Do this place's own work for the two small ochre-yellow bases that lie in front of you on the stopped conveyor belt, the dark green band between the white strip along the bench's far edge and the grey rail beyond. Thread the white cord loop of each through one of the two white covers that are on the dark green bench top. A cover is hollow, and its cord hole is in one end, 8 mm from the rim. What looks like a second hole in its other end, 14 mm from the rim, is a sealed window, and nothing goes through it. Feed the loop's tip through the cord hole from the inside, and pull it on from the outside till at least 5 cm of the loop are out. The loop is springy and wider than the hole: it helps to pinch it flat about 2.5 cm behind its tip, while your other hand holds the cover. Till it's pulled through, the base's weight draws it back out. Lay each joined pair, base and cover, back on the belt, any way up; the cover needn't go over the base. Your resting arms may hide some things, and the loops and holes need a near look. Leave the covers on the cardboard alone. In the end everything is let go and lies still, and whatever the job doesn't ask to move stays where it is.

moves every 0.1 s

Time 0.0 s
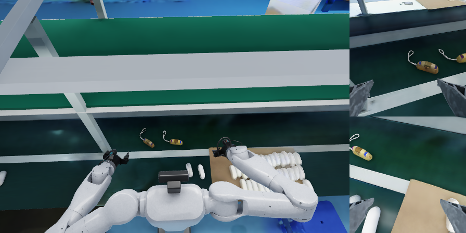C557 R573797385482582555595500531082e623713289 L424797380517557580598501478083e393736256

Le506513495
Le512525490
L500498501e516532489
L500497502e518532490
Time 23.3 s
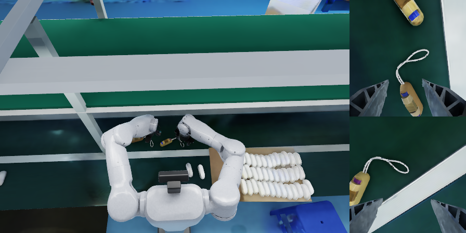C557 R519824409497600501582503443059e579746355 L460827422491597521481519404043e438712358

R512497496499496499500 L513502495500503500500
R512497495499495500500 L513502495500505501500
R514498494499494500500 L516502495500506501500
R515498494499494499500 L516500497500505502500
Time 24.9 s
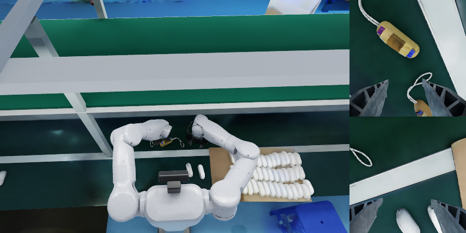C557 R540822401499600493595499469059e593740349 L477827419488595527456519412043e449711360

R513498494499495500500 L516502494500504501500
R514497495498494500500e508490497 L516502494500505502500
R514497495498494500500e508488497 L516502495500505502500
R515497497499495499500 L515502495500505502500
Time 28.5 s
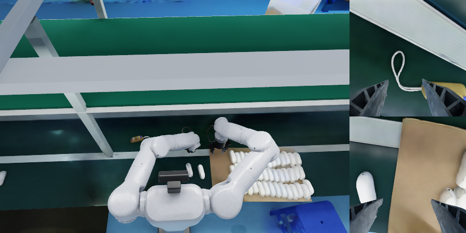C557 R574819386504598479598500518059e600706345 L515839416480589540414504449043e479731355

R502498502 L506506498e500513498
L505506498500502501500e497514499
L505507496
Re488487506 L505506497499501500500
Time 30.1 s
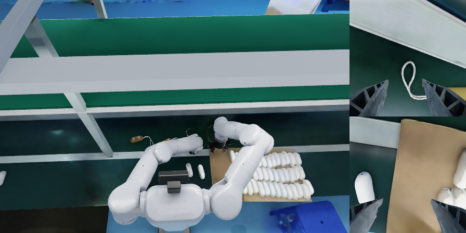C557 R575819386504598479598499518059e590698349 L520843417479588543410500456043e483742352

L502501498e498505499
L502501498e498505499
L501503496
hold
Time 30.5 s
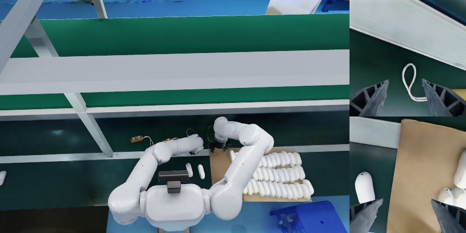C557 R575819386504598479598500518059e590698349 L520844417480588542410500456043e482743352

hold
hold
hold
hold
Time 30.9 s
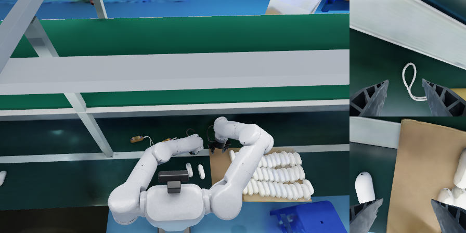C557 R575819386504598479598500518059e590698350 L520843417479588542410500456043e482743352

R499503500 L498505502500502500493
R498505500 L496510504500504500493
R498505500 L494511505500504501495
R498505501 L494511505500504501500
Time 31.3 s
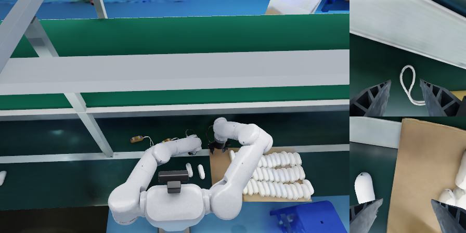C557 R574820386504598479598500518059e589698350 L519847418481588543408500461037e482745351

R497506501e487497507 L495512505500504500500
R497505500e485495507 L496510504500504500500
R499504500 L497507503
R497505502 L499506501e498512496
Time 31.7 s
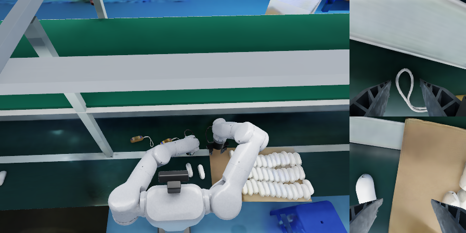C557 R572822386504598479598500518059e585698352 L517850420483588544406499465037e481748350

R496506500 L501504500500500500464e498510497
R494506500e489500506 L501504496498498499464
R493506500e487499507 L500502498499500500478
R496506500 L502502497
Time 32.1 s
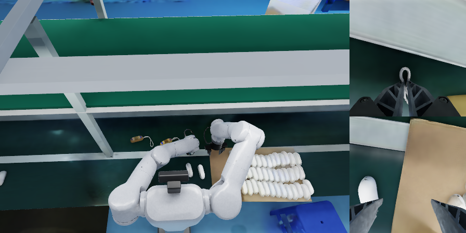C557 R570824386504598479598500518059e581698354 L517851421482588544407499464004e481750349

R496506500 L502502497
R495506500 L502502497
R493506500 L502502497
R493505501e489501505 L502502497
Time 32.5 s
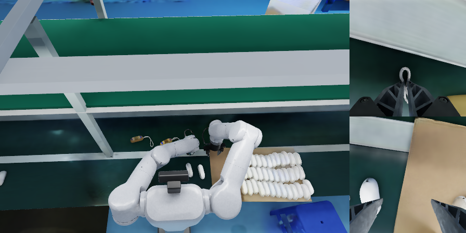C557 R568826386504598479598500518059e579699356 L517851421482588544407499464004e481750349

R493505501e488500505 L502502497
R495505500 L502502497e496505499
R494505500 L502496497e491500503
R494505500 L501490497
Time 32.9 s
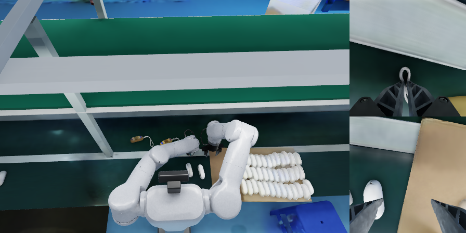C557 R565828386504598479598500518059e576700357 L518850419483589543406499465003e479750350

R496503501 L500490500
R496503500 L500487505
R495504501 L500484504
R495503500 L500486505
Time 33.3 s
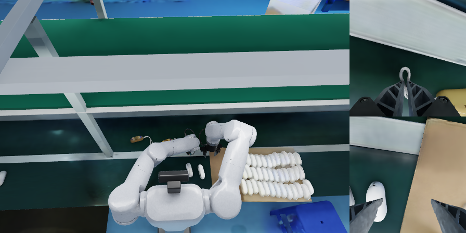C557 R563829385504598479598500518059e574701358 L518846419483589543406499465003e475747353

R495503500e492500503 L499491504504499492498
R494504500e491501503 L498493502505499484498
R494505500 L495492503504500481498e444497512
R494505500 L496491504504500481498e446502506
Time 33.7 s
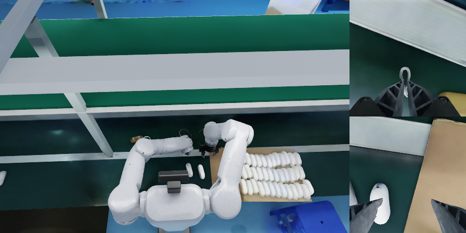C557 R561831385504598479598500518060e572701359 L518844419502588547409521465003e460745356

R493505501 L497492501503499480498
R492504501 L497493500503499480498
R492504500 L495493501503499480498
R492504500 L495493501502500480498
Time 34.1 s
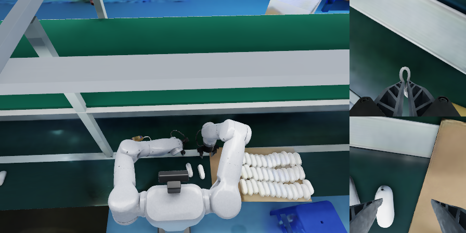C557 R558832385504598479598500518060e570702360 L517842418527582550420548465003e442747355

R493505500 L495493502501500481498
R493505501 L495493502501500481498
R492504501 L496493502501500481498
R492504500 L495493501500500481498
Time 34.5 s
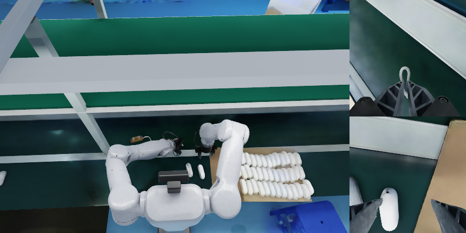C557 R555834385504598479598500518060e568704361 L517840417550571550437569466003e430751350

R492504500e502505501 L495493501499501481498
R492504500e503505501 L494494502499501482498
R495503500 L493496505500500490498
R497503500 L494497504500501491498
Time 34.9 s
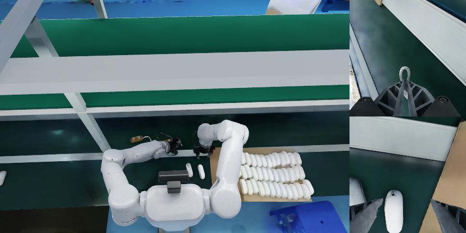C557 R553835385504598479598500518060e568705361 L516839416566559547453581465003e425754345

R496503500 L498493503499502487498
R495502500 L493497504499501489498
R495502501 L495497504500501490498
R495502501e505505500 L496496503499501491498
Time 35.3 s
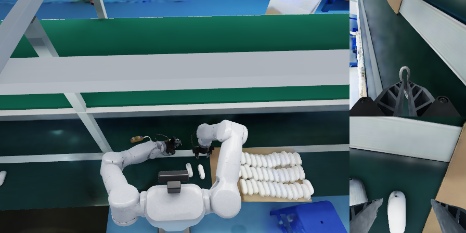C557 R551835385504598479598499518060e568706361 L515837416576548544467587463003e424757343

R495503501e506505500 L496497502499502491498
R496503500 L497496503500502492498e501510494
R498502500 L497498502499502493498e503511494
R497502500 L499496502499502491498
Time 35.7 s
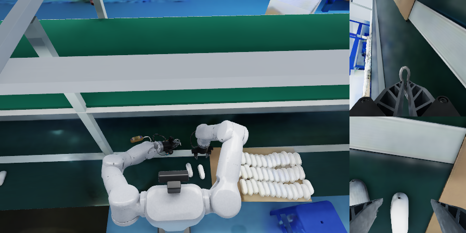C557 R550836385504598479598500518060e569707361 L514836416583538541478590461003e424760341

R496502500 L498497502499502491498
R495502500 L498499501499502493498
R496502501e505505500 L499498501499503492498
R496503501e507506499 L499497501499503491498
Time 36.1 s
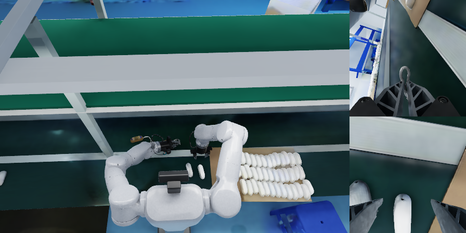C557 R548837385505598479598499518060e569708362 L514834416589527537490591459003e428763341

R496503500 L498499501498503492498
R497502499 L499499500498503493498
R498501500 L500500501500502497498
hold
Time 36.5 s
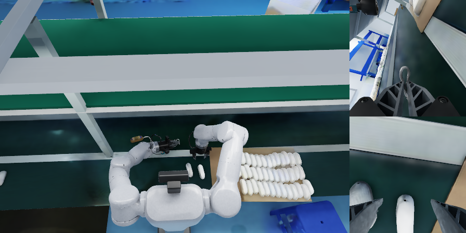C557 R547837385504598479598500518060e569709362 L513834416592520534496590457003e433766341

hold
hold
hold
hold
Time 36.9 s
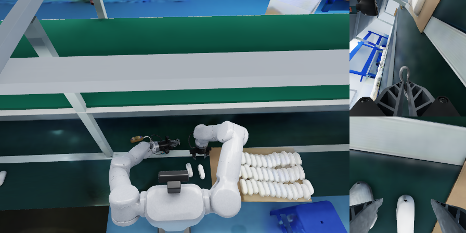C557 R547837385504598479598500518060e569709362 L513834416592520534496590458003e433766341

hold
hold
R494498500
R489496501
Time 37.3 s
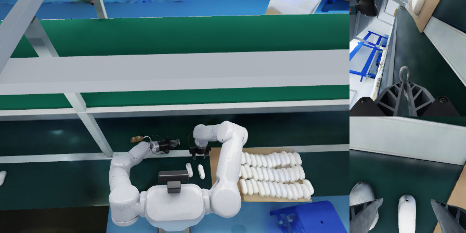C557 R546837385504598479598500518060e569709362 L513834416592520534496591458003e433766341

R486495502501499501500
R488495502e502500500
R487496501e502503500
R485498499499499501500
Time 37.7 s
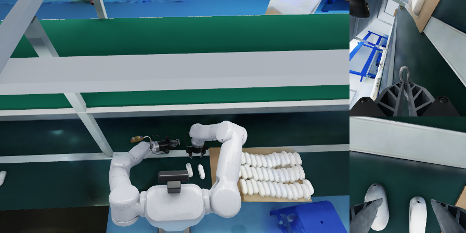C557 R540835386504598480598500519060e568709362 L513834416592520533495591458003e433766341

R486499500
R487498501
R489499501
R490501500e503508501
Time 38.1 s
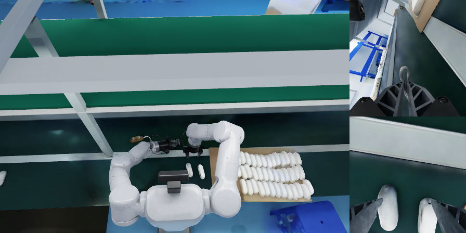C557 R535835386504598480598500520060e565710363 L513834416592520533495591458003e433766341

R490502500e506510500
R491502499
R493501500
R494501501
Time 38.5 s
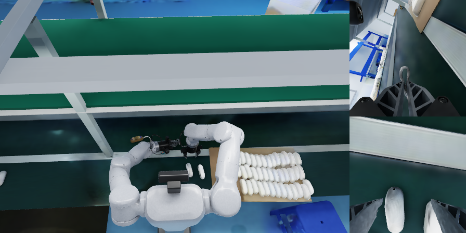C557 R532836386504598480598501519060e566713363 L513834416592520533495591458003e433766341

R494501500500499500500
R495501500e506509500
R495502500e508511499
R496503499
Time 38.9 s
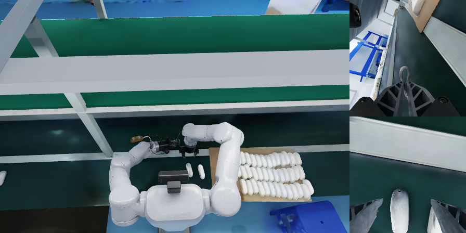C557 R530836386504598480598500521060e567715363 L513834416592520533495591458003e433766341

R498502499
R497501501
R496501501
R496502500e506509499
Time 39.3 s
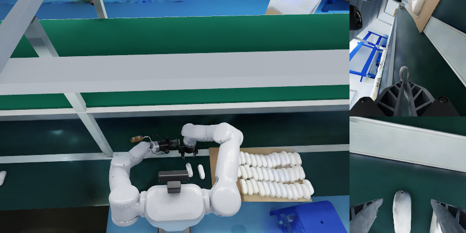C557 R528837386504598480598500521060e566716363 L513834416592520533495591458003e433766341

R496502500e507511499
R496502499500500501500
R497502500
R497502500
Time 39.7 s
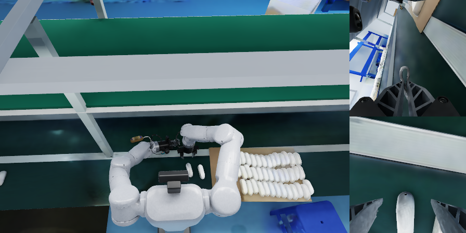C557 R527837386504598480598500521060e568719363 L513834416592520533495591458003e433766341

R496502500
R497501500e505510499
Re506509499
hold
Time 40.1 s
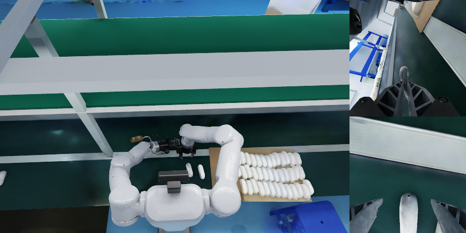C557 R525838386504598480598500521060e569721363 L513834416592520533495591458003e433766341

hold
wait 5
R501502495
R502504489
R503506485
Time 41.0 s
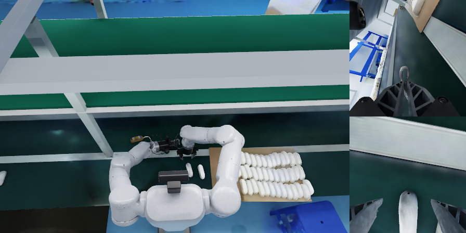C557 R526839384504598481598501521060e570721363 L513834416592520533495591458003e433766341

R504506486
R504507487e511510497
R503508487e512513496
R502509485
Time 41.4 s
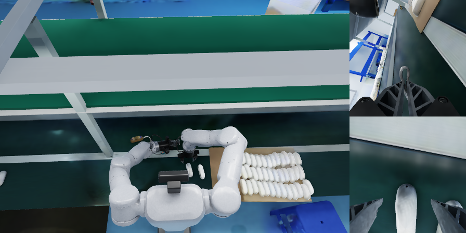C557 R528841380504598481598500521060e574724362 L513834416592520533495591458003e433766341

R502508487
R502509489
R502511489499499499500
R502512487e507515497
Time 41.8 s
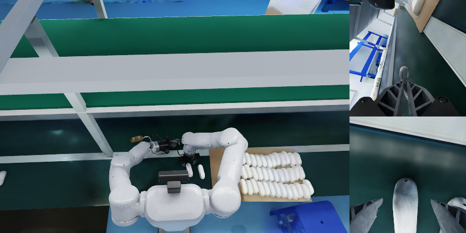C557 R529845376505598480598500522060e575726361 L513834416592520533495591458003e433766341

R501511489e508515496
R500506492499501501460
R500502497500501501460
R499500500500500500471
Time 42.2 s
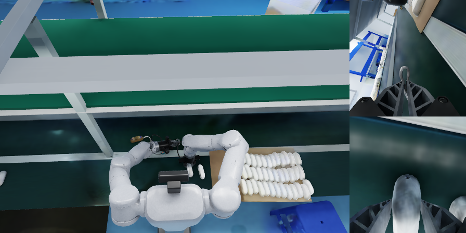C557 R529847374504598480598500521030e577730360 L513834416592520533495591458003e433766341

R499500499500500500488
R499500499500500500489
R499500499500500500489
R499494499
R499488499
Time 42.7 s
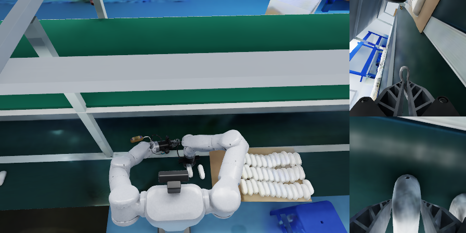C557 R529846373505598479598500521030e577729360 L513834416592520533495591458003e433766341

R500484502
R501484503
R501489502e509499497
R500489501e509500496
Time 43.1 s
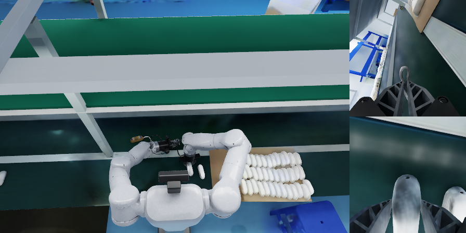C557 R529841374505598480598500522030e579726360 L513834416592520533495591458003e433766341

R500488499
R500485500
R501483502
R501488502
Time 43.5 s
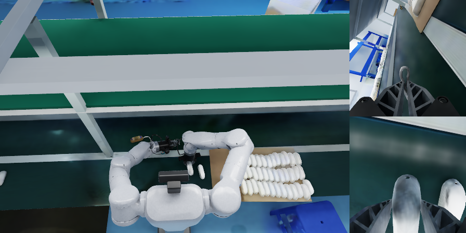C557 R529835373504598480598500521029e582724359 L513834416592520533495591458003e433766341

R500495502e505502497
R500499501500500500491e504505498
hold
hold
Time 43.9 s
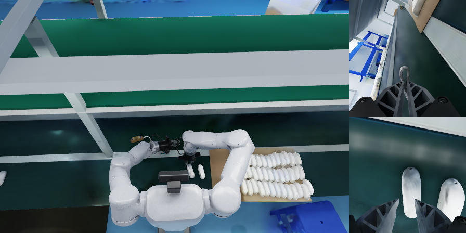C557 R528835373504598480598500521019e583725358 L513834416592520533495591458003e433766341

R500500500
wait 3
R500500500500500500537
R500500500500500500537
R500500500500500500525
